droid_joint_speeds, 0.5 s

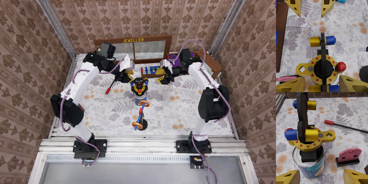R joints 8 102 87 -56 -64 -69, 348 -100 232, 0 91 -42, 100 0 0, 45. L joints -26 98 101 -65 43 52, 317 47 282, 4 -77 -64, -100 -6 1, 35. Camera -172 -22 947, 50 4 -86, 2 -100 -4

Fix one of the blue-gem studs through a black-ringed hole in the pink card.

[0.00, 0.00, 0.00, 0.00, 0.00, 0.00, 0.51, -0.06, 0.00, -0.08, 0.13, -0.03, -0.07, 0.64]
